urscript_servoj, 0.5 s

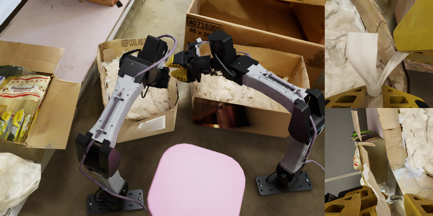R joints 35 100 88 -13 -40 77, 347 67 304, 19 93 -31, -14 -29 -95, 39. L joints -31 89 102 -70 1 -11, 316 115 297, 47 -29 -84, -38 -92 11, 11. Camera -310 177 1145, 51 -6 -86, -11 -99 0
servoj([0.6040, 1.7457, 1.5371, -0.2236, -0.7065, 1.3523]) # right
rq_move(148) # right
servoj([-0.5491, 1.5480, 1.7845, -1.2272, 0.0109, -0.1890]) # left
rq_move(226) # left

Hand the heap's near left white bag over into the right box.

servoj([0.6022, 1.7517, 1.5443, -0.2296, -0.7150, 1.3541]) # right
rq_move(255) # right
servoj([-0.5579, 1.5541, 1.7946, -1.2366, -0.0067, -0.2075]) # left
rq_move(236) # left
